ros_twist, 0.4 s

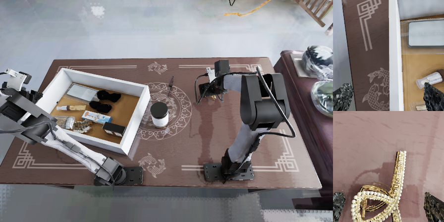R 409 -214 26, 47 8 -88, 17 -99 0, 92. L 355 628 151, 67 -5 -74, -31 -93 -21, 80. Camera -119 13 746, 50 1 -87, -4 -100 -3

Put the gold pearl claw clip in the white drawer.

right_twist: {linear: {x: 0.000, y: 0.001, z: 0.002}, angular: {x: 0.00, y: 0.00, z: 0.00}}
right_gripper: {position: 0.076}
left_twist: {linear: {x: 0.000, y: 0.000, z: 0.000}, angular: {x: 0.00, y: 0.00, z: 0.00}}
left_gripper: {position: 0.080}
